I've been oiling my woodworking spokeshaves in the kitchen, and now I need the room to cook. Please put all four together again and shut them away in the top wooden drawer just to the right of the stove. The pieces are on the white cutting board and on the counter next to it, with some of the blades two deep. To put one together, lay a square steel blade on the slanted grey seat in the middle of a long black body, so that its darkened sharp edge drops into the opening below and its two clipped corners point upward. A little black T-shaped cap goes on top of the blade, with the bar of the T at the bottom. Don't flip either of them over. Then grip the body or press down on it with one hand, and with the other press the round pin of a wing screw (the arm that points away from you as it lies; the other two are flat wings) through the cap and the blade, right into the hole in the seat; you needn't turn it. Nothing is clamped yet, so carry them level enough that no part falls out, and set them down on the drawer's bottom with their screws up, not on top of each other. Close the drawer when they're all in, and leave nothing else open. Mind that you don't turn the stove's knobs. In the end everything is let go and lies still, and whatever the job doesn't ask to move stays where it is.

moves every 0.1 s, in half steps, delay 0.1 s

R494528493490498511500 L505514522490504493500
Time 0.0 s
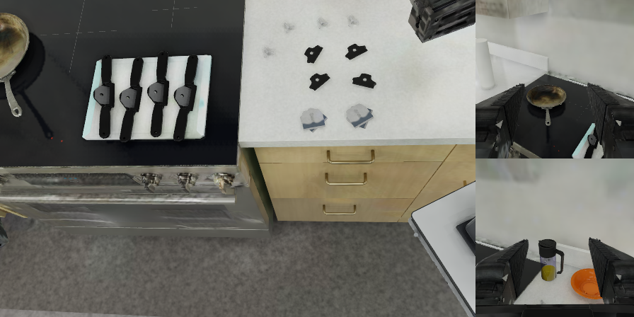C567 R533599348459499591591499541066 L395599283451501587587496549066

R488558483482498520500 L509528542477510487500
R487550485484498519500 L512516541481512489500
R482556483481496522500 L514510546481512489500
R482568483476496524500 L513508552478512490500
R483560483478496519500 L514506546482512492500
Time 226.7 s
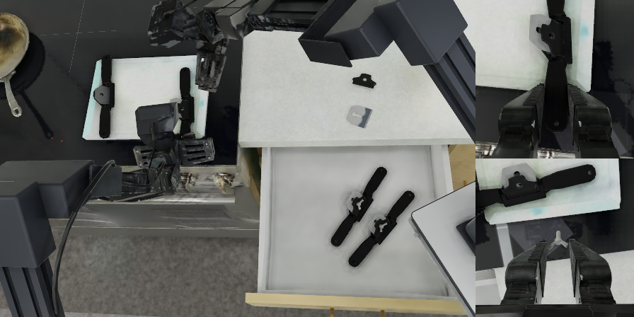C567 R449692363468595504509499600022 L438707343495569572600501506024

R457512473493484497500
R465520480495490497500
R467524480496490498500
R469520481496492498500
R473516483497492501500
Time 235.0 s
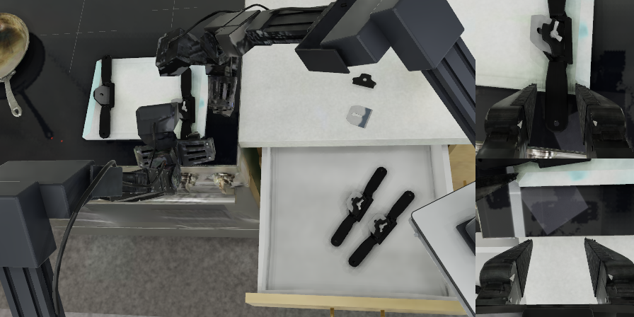C567 R463698352483598496507505600056 L438707342495569572600501506040

R594490502502514492500
R594494502502514492500
R594494502502514492500
R594496502500514491500
R594500497500514491500 L497496501491500496500
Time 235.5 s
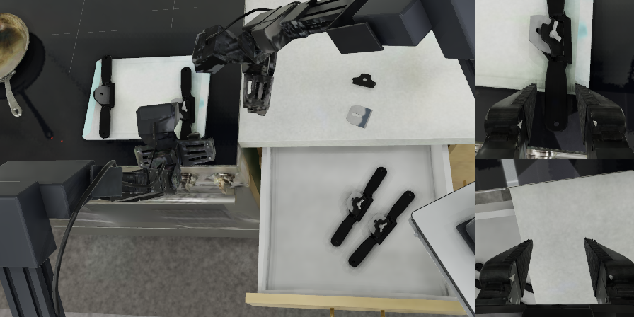C567 R481697351489599498516504599056 L438707342495569572600501506040

R594504497500514491500 L499492502480500491500
R594506497502516492500 L499484506476500489500
R597506496500516491500 L497478512476500489500
R597508496499516493500 L500480513477502492500
R595510495499516493500 L499482513477502494500
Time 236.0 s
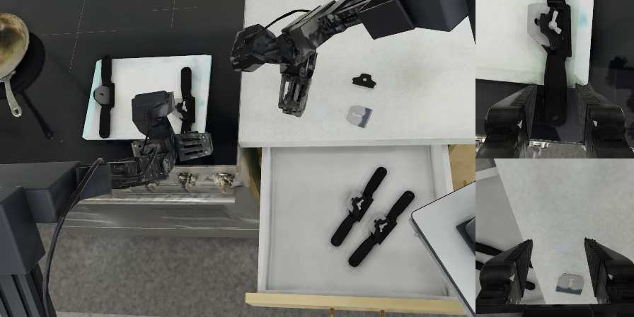C567 R499699350494600499526503597056 L438707341501582558600495505040

R596514494499518493500 L500480513475502497500
R596514492497520492500 L499480513473502501500
R593514490497518492500 L499480513475502502500
R568510492498514495500 L496480514487504505500
R550522492498510495500 L499482513489502506500
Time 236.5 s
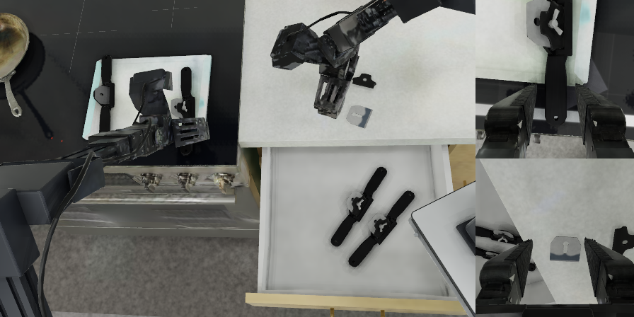C567 R516702349498600499538502593056 L438706342503592540600494505040

R537534491497508497500 L500484513487500505500
R537540491497506497500 L503486512487500505500
R539542487495506496500 L507492508487502505500
R535536487495506496500 L511496505489502504500
R531532486494504495500 L512500503492502503500
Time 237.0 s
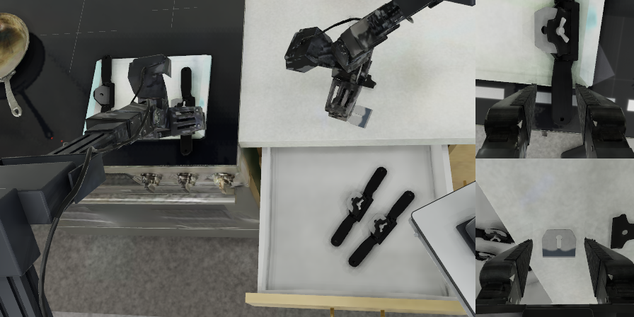C567 R520707350498600500541500591056 L436704343499595531600499506040

R528526487495504496500 L512500503495502502500
R524520487495504496500 L512506503495502502500
R521514488495502496500 L513510506
R522512486495502497500 L514516504496502500500
R519512487495502497500 L512516503
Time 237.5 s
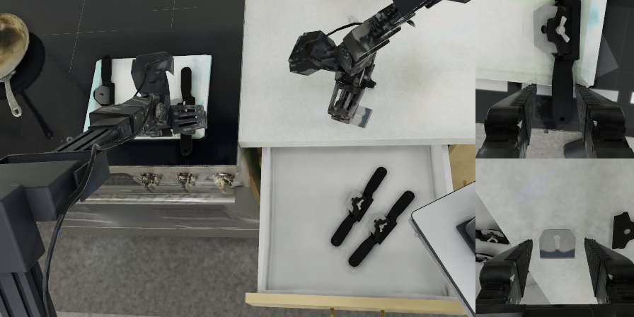C567 R521709350498600500542500591056 L436706343498596527600500506040

R519512487495502496500 L512512503
R519512487495502496500 L511504505
R516508490 L511502505
R510506492 L511500505
R504502495 L511500505
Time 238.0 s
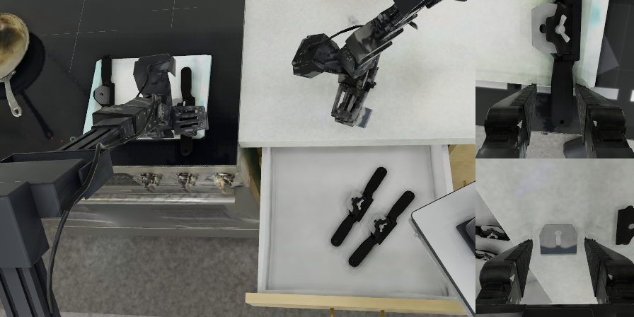C567 R523710348500600499542501591056 L436707343498596526600500507040

L511500505
L510502502
L508500502
L504498502
hold
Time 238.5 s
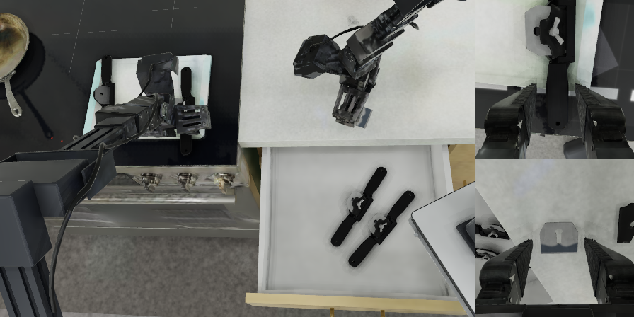C567 R523710348500600498542501591056 L438707344499596527600500506040

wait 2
R499510502 L499502502
R501522503 L500504500
R498524504
R496520509
R494512513 L499500502499500502471
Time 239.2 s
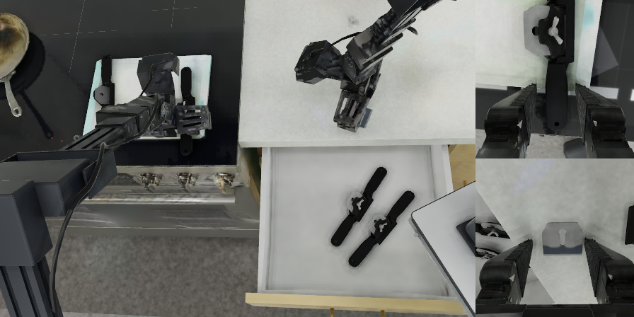C567 R524713346501600497543502590056 L438707344499596526600500506040

R494510513 L499500502499500502471
R494510513 L500500500500500500483
R495510511 L501502498500500500489
R494510513 L500500500500500500489
R494510513 L501502498500500500489
R495510511
R494510513
R495510511501500503483 L501480498
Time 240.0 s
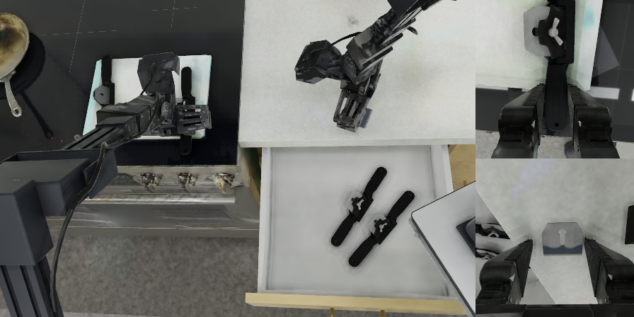C567 R524713346501600497543502590056 L438707344498596526600500505023

R494508513501500503483 L501458498
R492510507502498501490 L501442498
R492510503 L500432504
R490510502 L500436509
R490510502 L502454505
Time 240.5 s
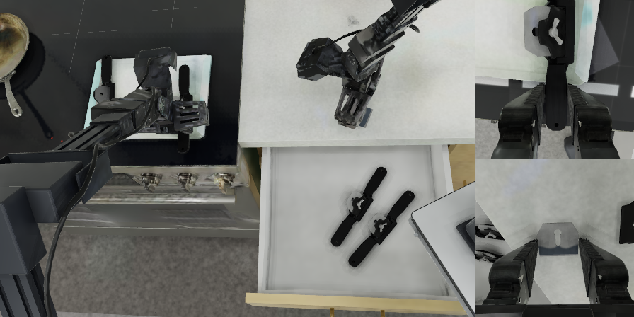C567 R525713348500600498544502590044 L438701343498597525600501506023

R492510503499496502506 L502468505
R491498505 L502474505
R491490505 L502476505
R492486503 L501476507
R491482505 L501476507
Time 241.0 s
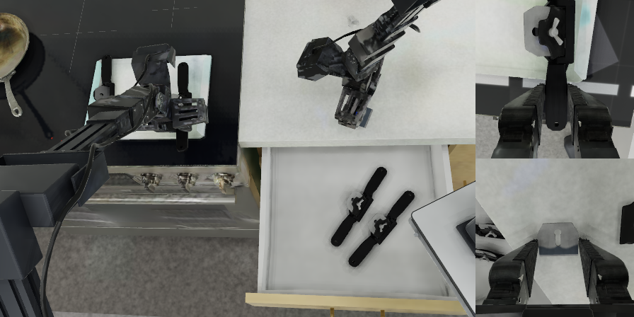C567 R525713347500600496544503590044 L438700343498597525600501506023

R490476507 L499480506
R488472508 L499490502
R490472507 L502496501
R490478507
R491484505
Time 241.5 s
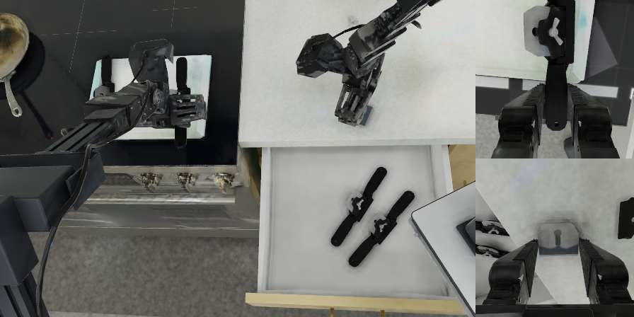C567 R525710348501600496544503590044 L438697344498596526600500505023

R491488505
R490488507
R491488505
R490488507
R494492504
R497496503
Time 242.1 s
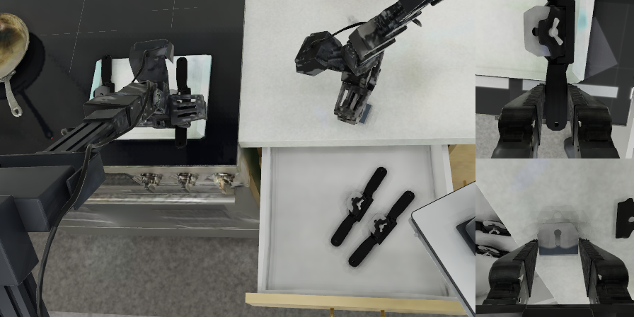C567 R524708348500600497543503590044 L438697344498596526600500505023

R497498503
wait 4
L513500473
L525500446500502500490
L536500431
L526500453
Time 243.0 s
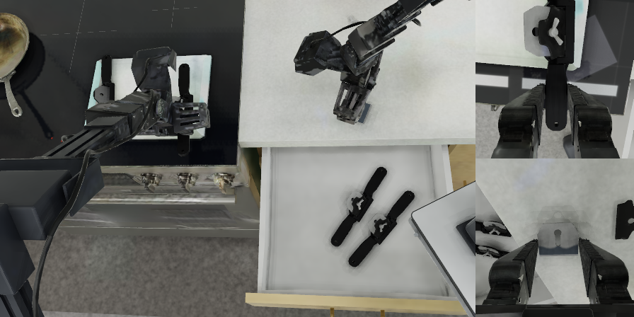C567 R524708348500600497543503590044 L441697337498596526600500505024

L525502450499504502490
L523502440
L532504427500504500490
L538506423
L539508421
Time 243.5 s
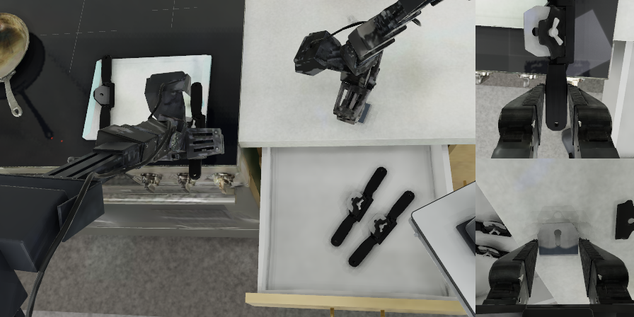C567 R524708348500600497543503590044 L448696324499596527600500503024

L537508420497504501490
L539508421497506501490
L541510422497508501490
L543510423499508502490
L552514431497508503490
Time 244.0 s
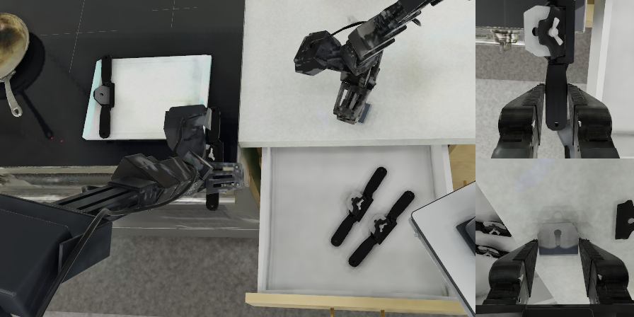C567 R524708348500600497543503590044 L458696308500596528600500502024

L561516440497510503490
L564518444497510503490
L568518454497510503490
L570520464496510505490
L572524469496508505490
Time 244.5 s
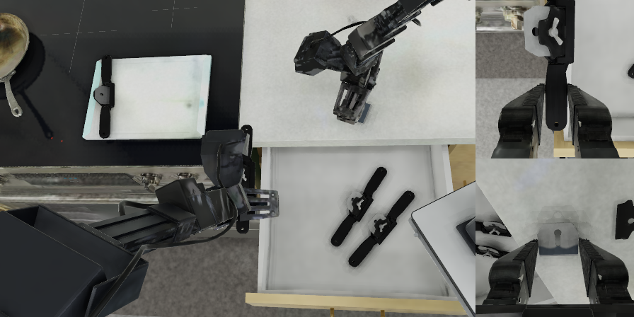C567 R524708348500600497543503590044 L473696299502596529600500495023

L575528475496506505490
L575530480496506505490
L575530480496506505490
L544528485496502505490
L544528485496502505490
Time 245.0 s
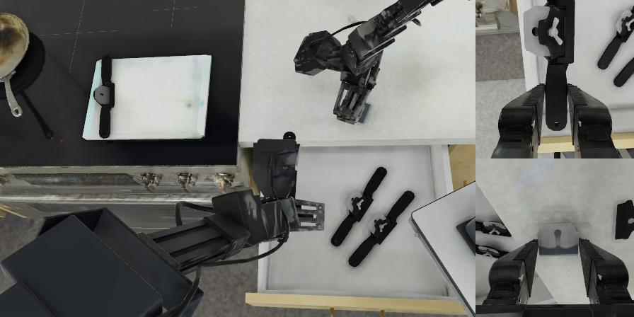C567 R524708348500600497543503590044 L491697295503596529599500489023

L554530488496502505490
L570532482496504505490
L564554481496506505490
L547576484496504505490
L529586489497502505490
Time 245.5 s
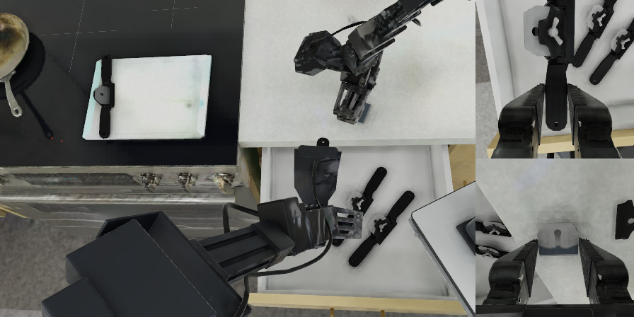C567 R524708348500600497543503590044 L504703293504596528599500487023

L514592493
L504598495
L495604496
L493602510497502505490
L493598521
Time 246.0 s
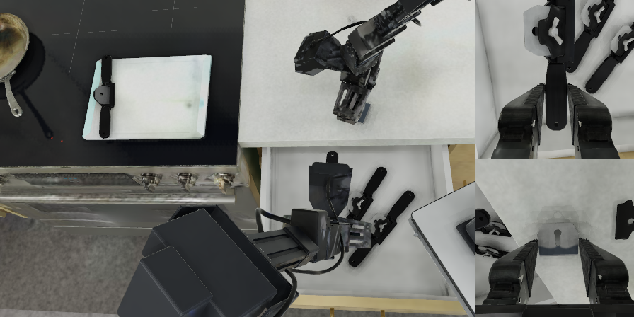C567 R524708348500600497543503590044 L508720293504596528599500486023

L488592530
L484578548
L486566564498496504490
L488556569498496504490
L484546548497494503490
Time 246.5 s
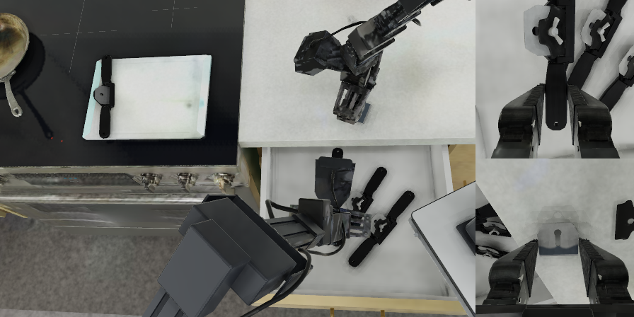C567 R524708348500600497543503590044 L510732303505596528599500483023

L483552527496494505490
L486558511496496505490
L486560507
L484556506
L481548507
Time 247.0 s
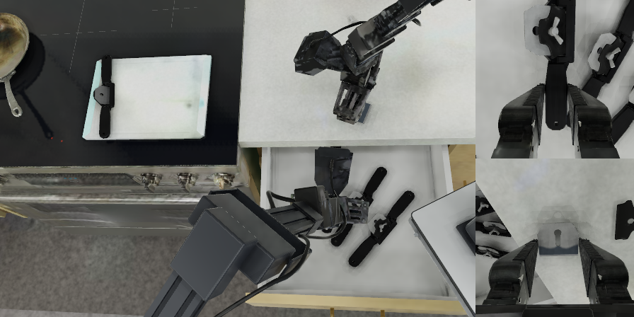C567 R524708348500600497543503590044 L510740308504596528599500485023

L482540505
L481538502
L481538498
L484538497
L484538497
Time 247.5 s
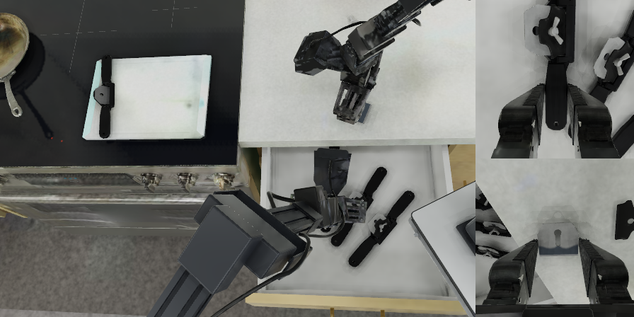C567 R524708348500600497543503590044 L510744309503596527599501485024

L484534497
L484528497
L484524497
L484522497
L484522497
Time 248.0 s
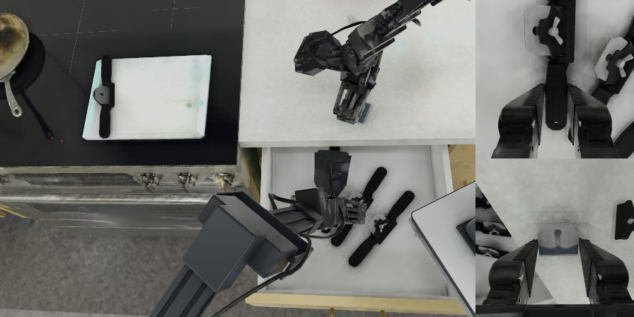C567 R524708348500600497543503590044 L509746309503596527599501485024

L486516498
L491508500
L496504500
L495504497
L495504497
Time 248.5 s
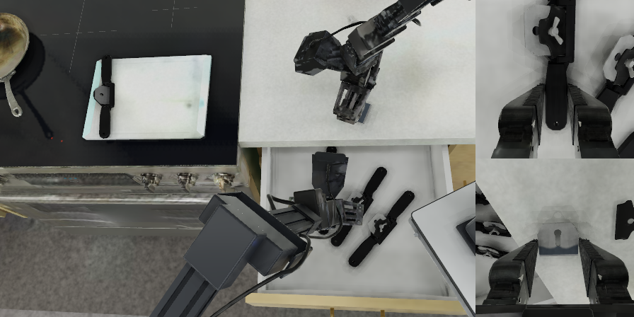C567 R524708348500600497543503590044 L508747309503596527599501486024

L495504497
L495504497
L495504497
L495504497
L496502498
L497504497
L496502498
L499502497
L497502497
L499502497
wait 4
L496502498
hold
L498502499500500500514
L496502498500500500511
L500498500500500500507
hold
L505498498
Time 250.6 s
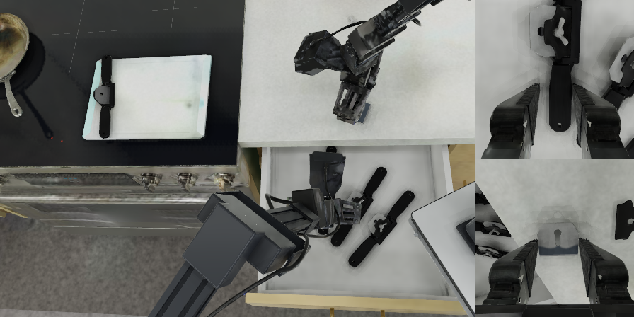C567 R524708348500600497543503590044 L507748309502596527599502487034

L504498500
L505500498
L503500499
L503470499
L504442500
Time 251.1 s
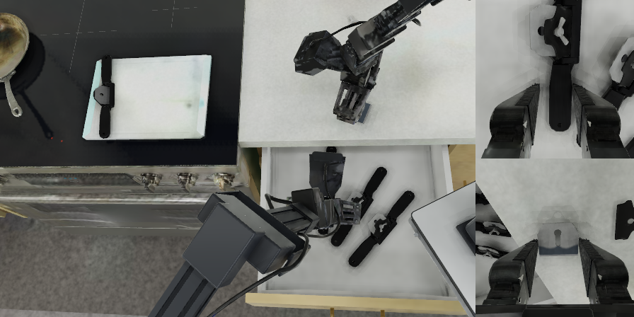C567 R524708348500600497543503590044 L507748308502597526599502486034

L505400489
L510368483504500495500
L513352477504500495500
L513350477506500496500
L504352482504500495500
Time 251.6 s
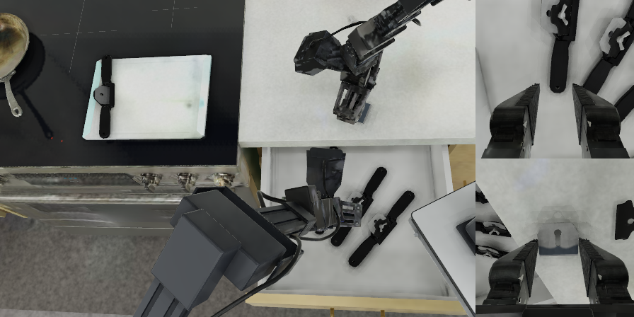C567 R524708348500600497543503590044 L505726302501597525599503487034

L496352489
L473386510504496495506
L452420526505492494506
L438442538505492494500
L426456550507490494500
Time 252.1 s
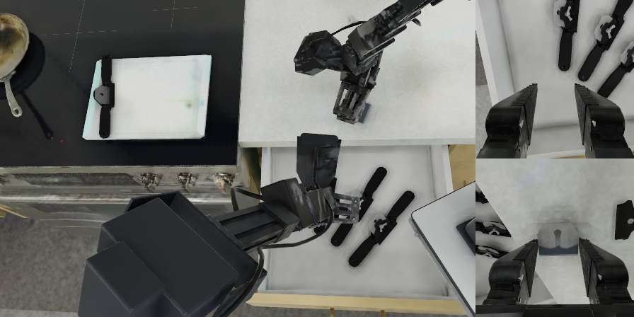C567 R524708348500600497543503590044 L498706302502597526599502487039

L427464552508490493500
L428468550508490493500
L451472539507494494500
L451474539509494495500
L445474543510494493500
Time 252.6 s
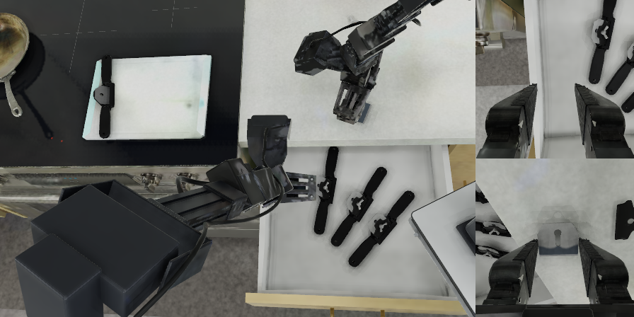C567 R524708348500600497543503590044 L484703309502596528600500493039

L433472550510492493500
L445474543509492495500
L446476541509492495500
L445474543511494494500
L431474549513492495500
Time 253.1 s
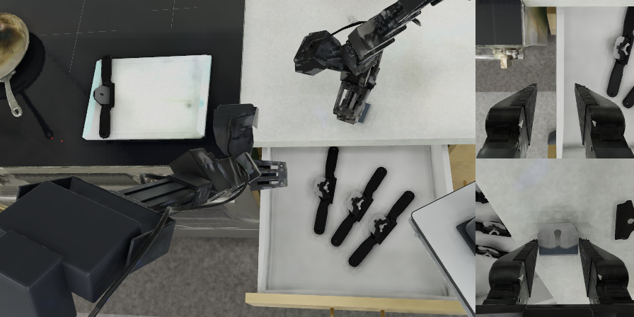C567 R524708348500600497543503590044 L472701316503595532600497497039

L444476540511494496500
L447476539511494496500
L442476544513494495500
L429474549513492495500
L443476542511492496500
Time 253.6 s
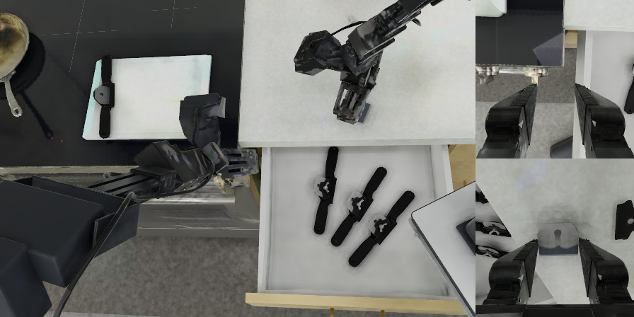C567 R524708348500600497543503590044 L458699323504593538600496501039

L443476542512494497500
L443476546515494496500
L428474555517494497500
L441476547514492498500
L442476548516494499500
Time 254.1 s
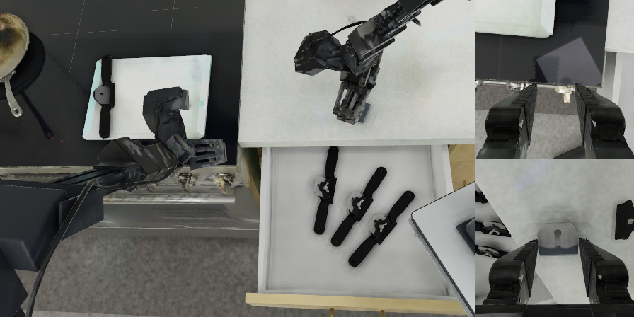C567 R524708348500600497543503590044 L444698328502590543600494506039

L441476552516496499500
L427478558518494499500
L439484546513494500500
L440488545513496500500
L439488546514498502500
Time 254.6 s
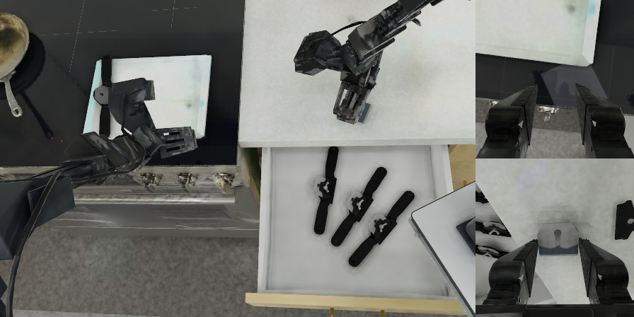C567 R524708348500600497543503590044 L433696336502587549599494508039

L425488553517496501500
L439488542514496502500
L439490542514496502500
L436488547516496503500
L423488552519496502500
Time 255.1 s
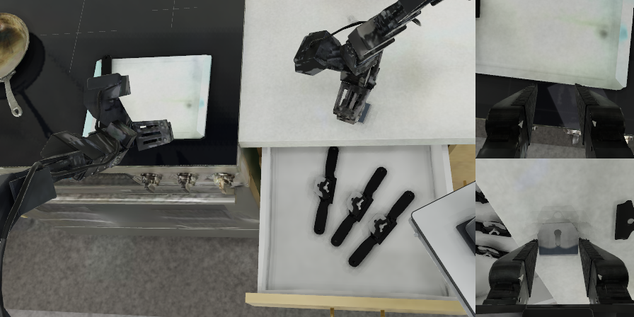C567 R524708348500600497543503590044 L421696342500583556600495507039

L437488541515494500500
L433486544516496503500
L432486548517500506500
L427486552520500505500
L434486542515498505500
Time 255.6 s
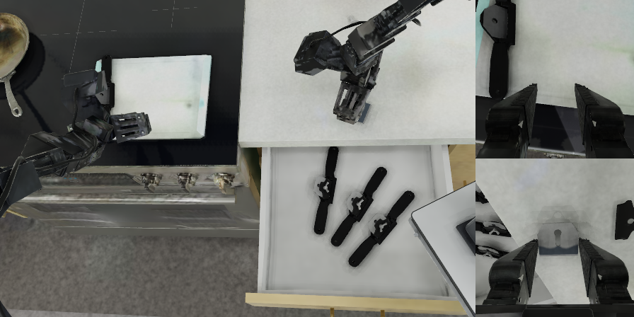C567 R524708348500600497543503590044 L407697349497577563600497509039

L441486537514498504500
L450484536514500504500
L455484534514500504500
L459484532512500503500
L462482529512498503500
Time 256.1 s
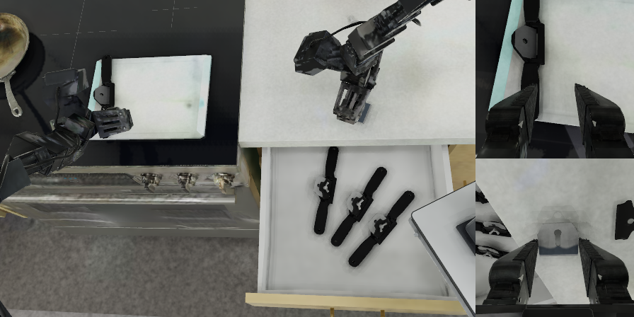C567 R524708348500600497543503590044 L399697354495574568600499508039

L468482527510498502500
L471482524510498502500
L472482522510498502500
L472482522510498502500
L472482522508498502500
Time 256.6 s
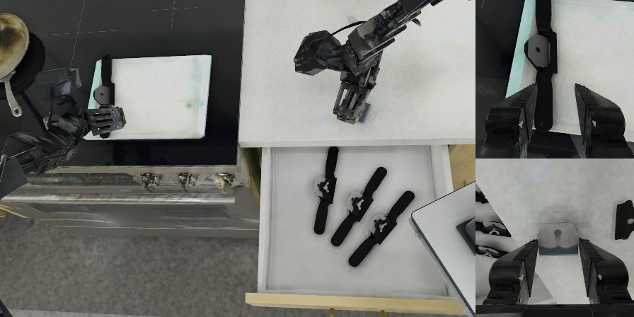C567 R524708348500600497543503590044 L395697356494571570600500508039

L474480519508498502500
L479480517508498502500
L486482516506498501500
L486482516
L487482514
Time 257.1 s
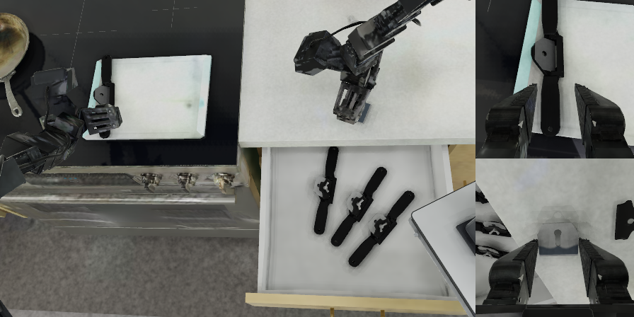C567 R524708348500600497543503590044 L393697357494571570600500508039

L487482514
L489486510
L492488507
L496492505
L500494504
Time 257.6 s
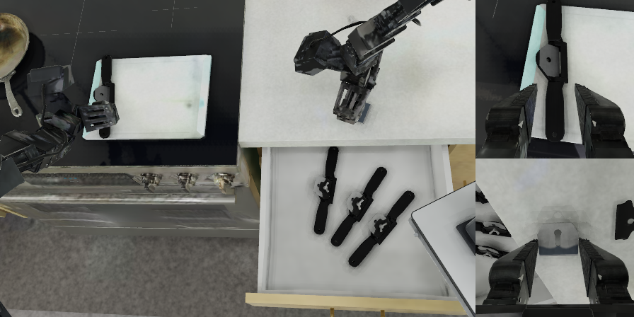C567 R524708348500600497543503590044 L392696358493570572600501509039

L501494503
L501496503
L501496503
L497496501
hold
L499496502
hold
L500524487
L497552474
L498564466
L500570467495498496500
